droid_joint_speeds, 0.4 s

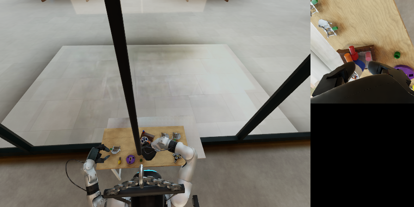R joints -100 -44 99 3 -69 -35 -36, 295 -6 181, 54 -3 -84, -69 55 -46, 24, tips -26 63 125, -26 94 122, -58 39 54. L joints -2 38 28 -13 4 27 -40, 277 246 192, 21 -86 -46, 98 16 15, 20, tips 13 66 125, 12 89 123, 46 35 50. Camera -75 -17 1056, 66 -4 -75, -5 -100 1

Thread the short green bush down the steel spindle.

[0.46, 0.02, -0.20, -0.41, 0.68, 0.87, 0.96, 0.68, 0.000, -0.002, 0.000, 0.000, 0.000, 0.000, 0.000, 0.000, 0.000, 0.00, 0.00, 0.00, 0.00, 0.00, 0.00, 0.00, 0.72, 0.000, 0.000, 0.000, 0.000, 0.000, 0.000, 0.000, 0.000, 0.000]
